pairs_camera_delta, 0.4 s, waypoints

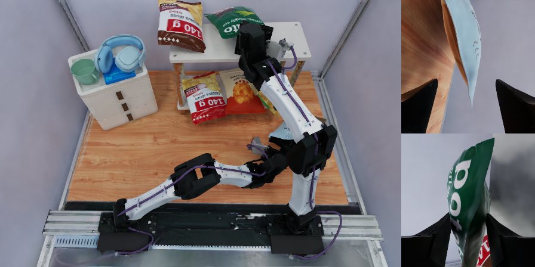R 147 -349 815, 24 -75 62, -4 63 77, 46. L 360 56 973, 51 -61 60, 9 -66 -75, 83. Camera 953, -2 -51 -86

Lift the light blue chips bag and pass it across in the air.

R: position x=+10 y=+14 z=+2 rotation rx=+3.3 ry=+1.1 rz=+7.0 grip=-7 | L: position x=+20 y=-27 z=+30 rotation rx=-0.4 ry=-1.4 rz=+1.4 grip=+1
